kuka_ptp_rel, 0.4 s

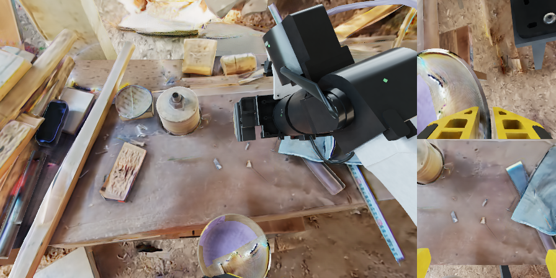R joints 22 89 92 -71 7 17, 330 -114 229, 39 4 -92, 7 -100 -1, 94. L joints -86 63 24 -11 -13 19, 59 -46 59, 28 -60 -75, -92 5 -39, 10. Camera 120 10 645, 40 -2 -92, -4 -100 0

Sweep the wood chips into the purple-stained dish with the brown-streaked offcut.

R: PTP_REL {A1 6.03, A2 5.46, A3 2.03, A4 2.67, A5 2.63, A6 6.30}
L: PTP_REL {A1 -3.39, A2 4.78, A3 -2.63, A4 4.85, A5 0.47, A6 0.57}
L: GRIP(0.0)
